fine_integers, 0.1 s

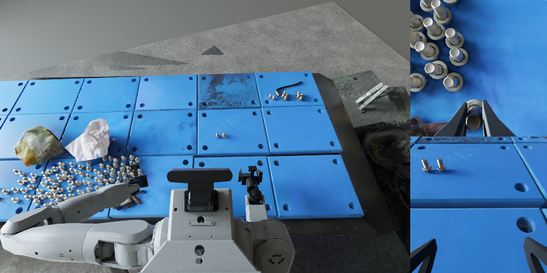R 442 -254 159, 92 0 -40, 0 -100 0, 89. L 395 378 142, 51 9 -85, 18 -98 1, 15. Camera -90 -26 1371, 54 2 -84, 0 -100 -2
44176,-25437,15932,26256,55,17219,8907,39519,37824,14156,-29747,-2678,-8356,1524

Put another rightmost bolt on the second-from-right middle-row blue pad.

44275,-25634,15932,26256,55,17219,8907,39712,37928,14312,-29688,-2765,-8276,771
